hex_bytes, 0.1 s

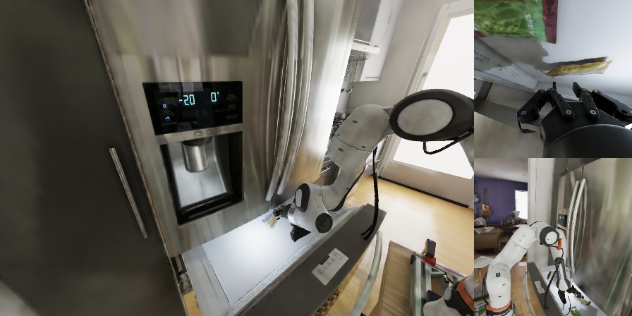R 212 629 681, -22 55 81, -91 18 -37, 42. Camera 514, -1 41 91, 100 3 0

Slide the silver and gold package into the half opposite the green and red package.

7F78228138047DE80C7F7
